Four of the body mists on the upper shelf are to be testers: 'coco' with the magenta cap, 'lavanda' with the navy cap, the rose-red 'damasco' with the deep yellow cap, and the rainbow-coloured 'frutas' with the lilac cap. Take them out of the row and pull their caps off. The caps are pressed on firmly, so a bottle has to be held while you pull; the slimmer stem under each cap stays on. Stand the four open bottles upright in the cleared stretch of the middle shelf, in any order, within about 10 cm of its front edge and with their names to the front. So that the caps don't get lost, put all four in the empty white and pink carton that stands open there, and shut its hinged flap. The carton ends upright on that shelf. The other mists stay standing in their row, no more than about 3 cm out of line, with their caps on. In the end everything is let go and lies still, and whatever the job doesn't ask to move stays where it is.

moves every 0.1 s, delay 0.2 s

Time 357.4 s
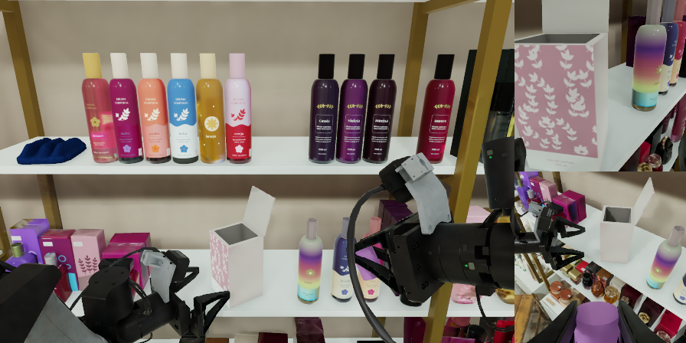C518 R534560344439538570576501565026 L481605391575498567567501425097

L491508515492515501500
L498510513493513500500
L501509508493511500500
L507508504494508500500
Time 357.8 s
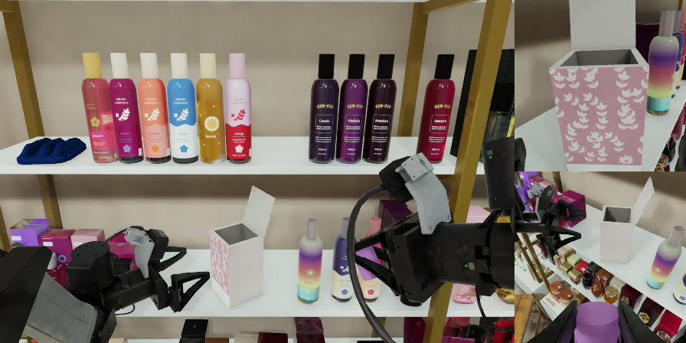C518 R534560344439538570576501565026 L473601400581498559559503419097

L511506501495506500500
L514506500496505500500
L514507500496504500500
L515507500496504500500
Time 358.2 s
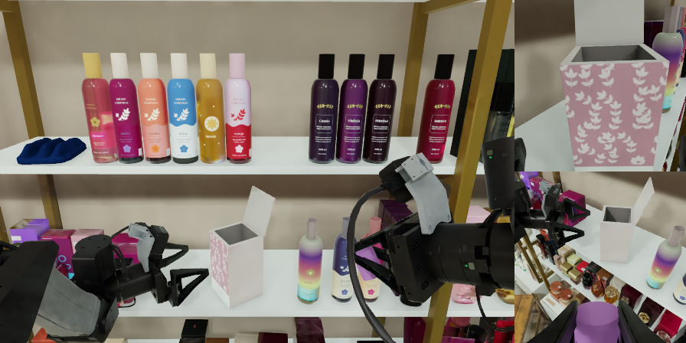C518 R534560344439538570576501565026 L473602404583499555555501417097

L514505500496503500500
L513504501496503500500
L512504501496502500500
L510505500496502500500
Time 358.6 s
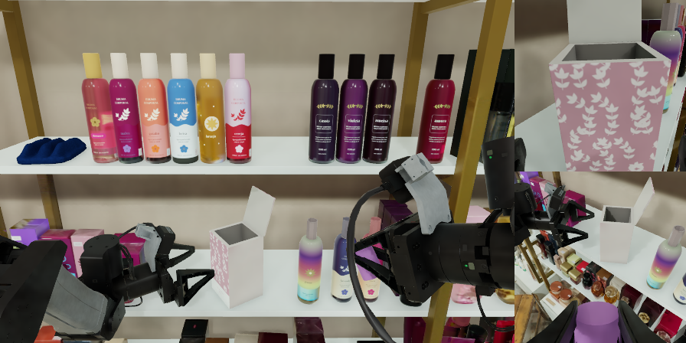C518 R534560344439538570576501565026 L476603405585499553553501415097

L507506499496501500500
L505505498496501500500
L505504498497501500500
L505504498497502500500
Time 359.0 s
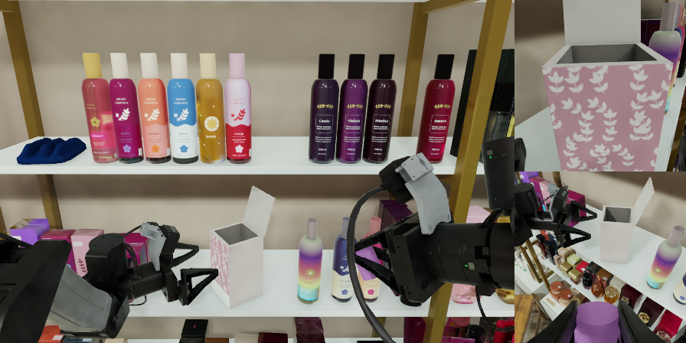C518 R534560344439538570576501565026 L478604405585499553553501415097

L505504498497502500500
L504504498497502500500
L503502498
L502501499
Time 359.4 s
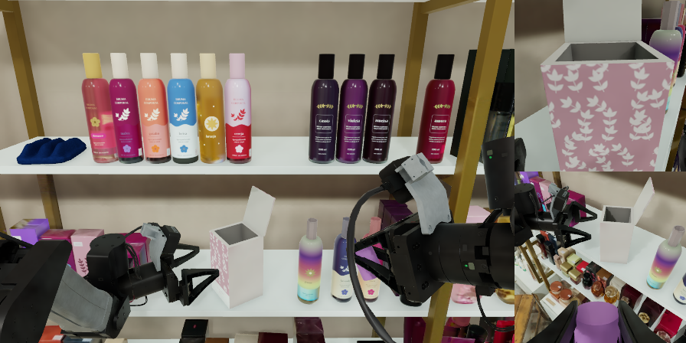C518 R534560344439538570576501565026 L478604405585500552552499415097

hold
hold
hold
hold
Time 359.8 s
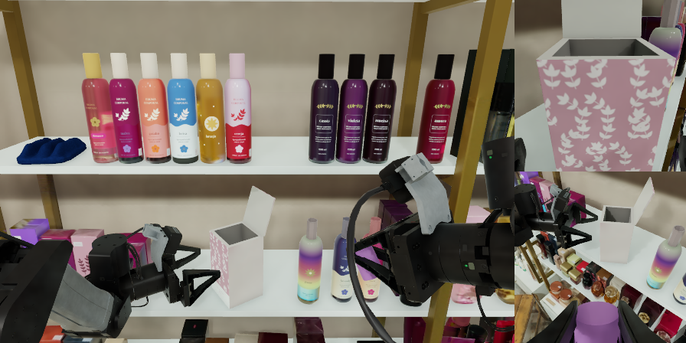C518 R534560344439538570576501565026 L478605405585501552552498415097

L506502501
L513504504
L517506507
L518506510
L518505514
L519504517501497500500
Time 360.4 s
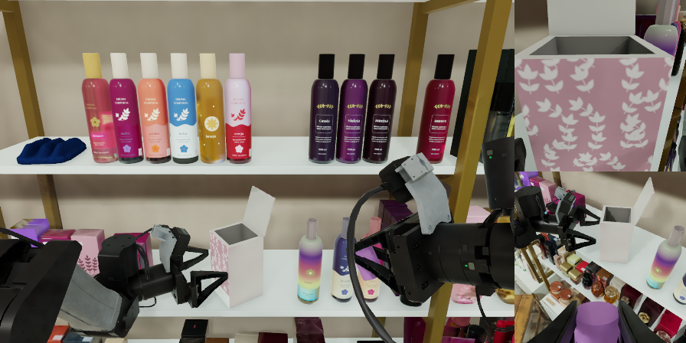C518 R534560344439538570576501565026 L483606406587501549550497413097

L519503517501497500500
L517504515500497500500
L509503511500497500500
L502503507499497500500
